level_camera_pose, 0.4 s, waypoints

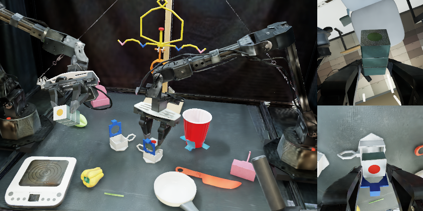R 4 552 785, -3 100 -6, 83 -1 -56, 36. L -233 389 681, 3 47 -88, 94 -31 -13, 36. Camera 618, 2 47 88, 100 -4 0
R501638446497600494583499444036 L442597420503547412594469487036

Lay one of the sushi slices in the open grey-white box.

R501640446496599491583499444000 L442597420503547412594469487000
